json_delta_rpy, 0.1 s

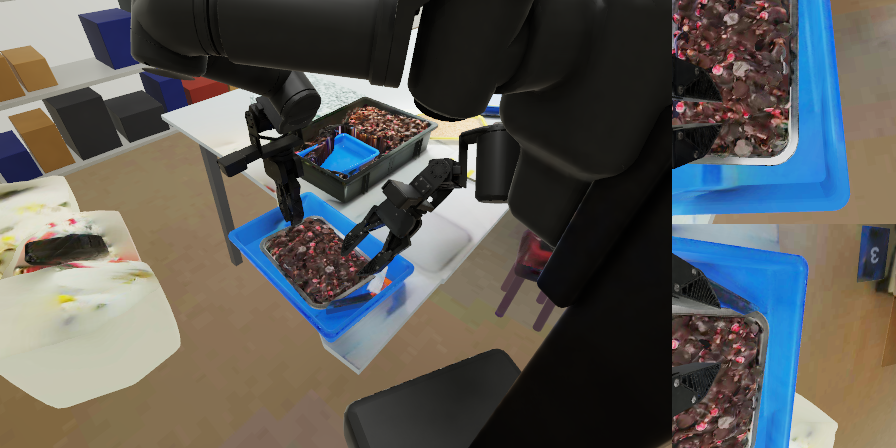R 163 257 92, 0 68 -73, 91 30 28, 49. L 328 342 92, -15 -5 -99, 94 32 -15, 21. Camera -314 452 657, 70 -23 -67, -32 -95 0

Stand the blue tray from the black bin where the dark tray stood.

{"left": {"grip": 0.19}}
